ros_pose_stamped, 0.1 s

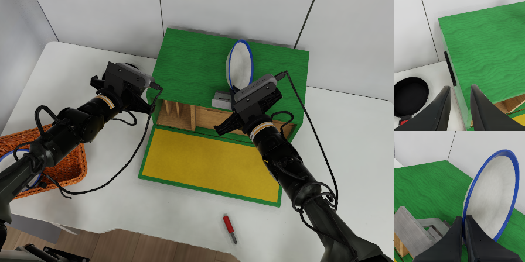R 453 -50 284, 80 52 -29, 59 -74 31, 3. L 445 183 265, 82 -24 -51, -30 -95 -2, 20. Camera 12 -48 990, 42 8 -91, 20 -98 0
right_pose: {position: {x: 0.4530, y: -0.0499, z: 0.2835}, orientation: {x: -0.722, y: -0.351, z: -0.592, w: 0.073}}
right_gripper: {position: 0.0032}
left_pose: {position: {x: 0.4446, y: 0.1834, z: 0.2650}, orientation: {x: 0.858, y: -0.136, z: 0.491, w: 0.064}}
left_gripper: {position: 0.0195}

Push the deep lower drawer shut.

right_pose: {position: {x: 0.4527, y: -0.0606, z: 0.3142}, orientation: {x: -0.710, y: -0.348, z: -0.609, w: 0.068}}
right_gripper: {position: 0.0000}
left_pose: {position: {x: 0.4448, y: 0.1837, z: 0.2651}, orientation: {x: 0.858, y: -0.136, z: 0.491, w: 0.064}}
left_gripper: {position: 0.0209}
